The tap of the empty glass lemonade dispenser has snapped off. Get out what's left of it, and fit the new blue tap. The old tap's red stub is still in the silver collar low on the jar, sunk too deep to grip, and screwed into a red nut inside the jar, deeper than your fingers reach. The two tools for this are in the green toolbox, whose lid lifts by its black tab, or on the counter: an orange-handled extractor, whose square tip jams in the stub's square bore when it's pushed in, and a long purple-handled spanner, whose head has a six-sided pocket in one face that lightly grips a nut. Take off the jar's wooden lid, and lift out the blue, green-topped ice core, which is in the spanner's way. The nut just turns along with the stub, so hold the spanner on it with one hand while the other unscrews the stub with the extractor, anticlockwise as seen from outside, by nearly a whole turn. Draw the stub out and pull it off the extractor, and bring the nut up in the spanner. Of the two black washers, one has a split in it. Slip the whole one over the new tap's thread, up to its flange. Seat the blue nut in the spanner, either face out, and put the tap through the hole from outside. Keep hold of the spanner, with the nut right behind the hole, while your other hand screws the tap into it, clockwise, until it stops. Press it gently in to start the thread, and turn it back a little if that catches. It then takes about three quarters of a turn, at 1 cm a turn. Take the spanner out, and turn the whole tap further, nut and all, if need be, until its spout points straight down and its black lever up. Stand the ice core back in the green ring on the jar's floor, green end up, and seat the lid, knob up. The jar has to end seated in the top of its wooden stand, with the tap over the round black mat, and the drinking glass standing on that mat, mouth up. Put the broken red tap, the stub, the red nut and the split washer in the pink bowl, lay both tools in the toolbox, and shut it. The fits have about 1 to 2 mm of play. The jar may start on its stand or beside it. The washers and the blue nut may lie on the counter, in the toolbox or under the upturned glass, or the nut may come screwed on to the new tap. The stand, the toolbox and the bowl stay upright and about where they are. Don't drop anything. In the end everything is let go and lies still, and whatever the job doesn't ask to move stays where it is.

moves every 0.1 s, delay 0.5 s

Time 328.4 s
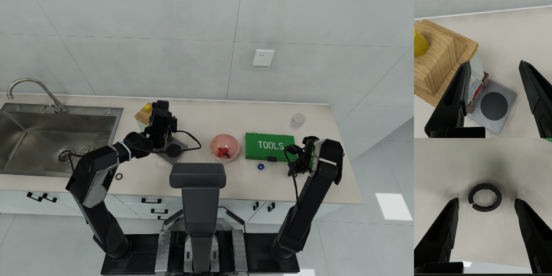C559 R608744348501600500597499525051 L459674384501547588600508495049

L484491501505494498500
L488493500504495498500
L490495500503496498500
L491495500502497498500
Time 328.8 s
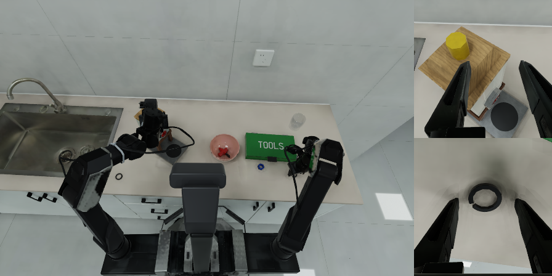C559 R608744348501600500597499525051 L450670385492541591600505507049

L492495500502497498500
L492495501502497499500
L492495501502497499500
L494496500502498499500
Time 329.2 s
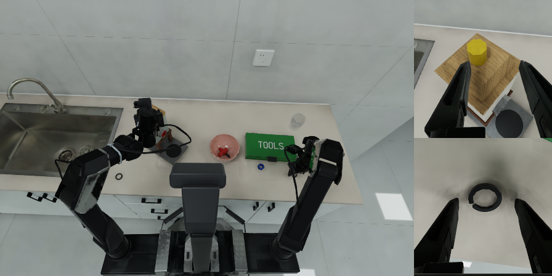C559 R608744348501600500597499525051 L445668386486537592599503513049

L497496499
L499497499
hold
hold
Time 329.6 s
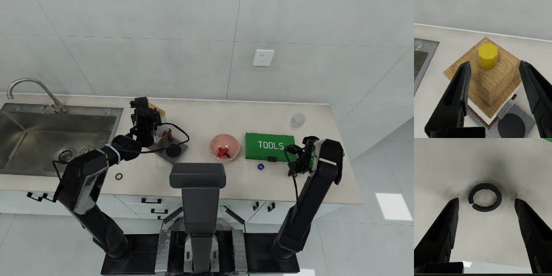C559 R608744348501600500597499525051 L442667386483536592599502517049

hold
R499503500
R499506500
R499508500
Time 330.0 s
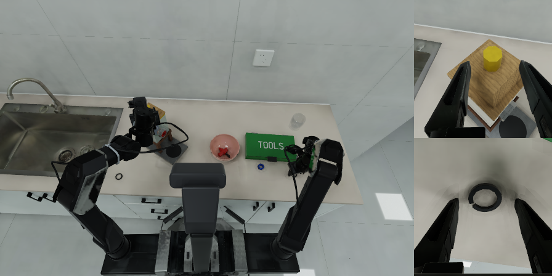C559 R608744348501600500597499525051 L441666386483535592598502518049

R498509499
R498508499499500501500
R500500500500500500500
hold
R499500500
hold
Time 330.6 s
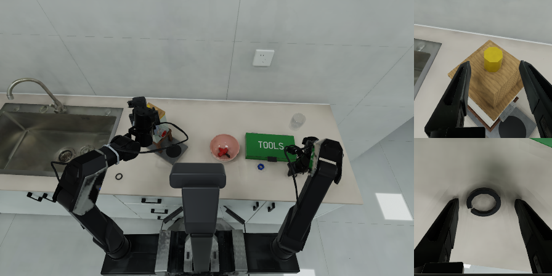C559 R609745349501600500597499525051 L441666386482535592598501518049

R499499500 L499507507
R498499500499500501500 L498513514
R498499500499500501460 L496518518
R499500500500500500460 L496521518
R501491501501500499462 L496517516500499501500
R502482501501500499469 L496513515
R501470502501500500469 L498509509499500501460
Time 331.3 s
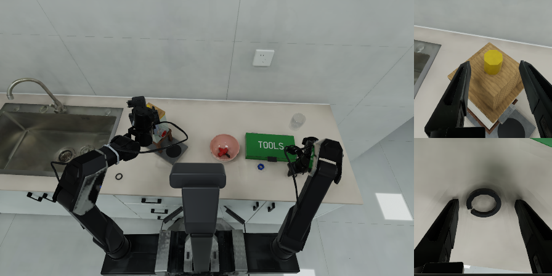C559 R609745349501600500597499525051 L440666387483533593598499519049

R500463503501500500469 L499505504499500501460
R501469503 L500503501499501501464
R501484503 L500494500499501501479
R501494502 L501485500500501501479
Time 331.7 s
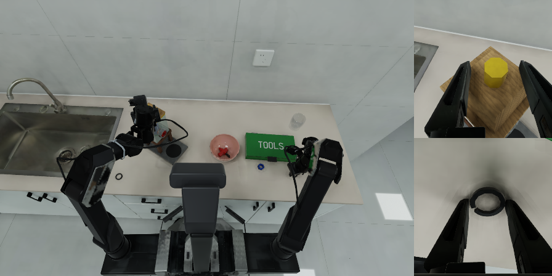C559 R608745348500600499597500525032 L439671393482533593598499520049

L501486501501500500479
L500484501
L499485501
L498484501
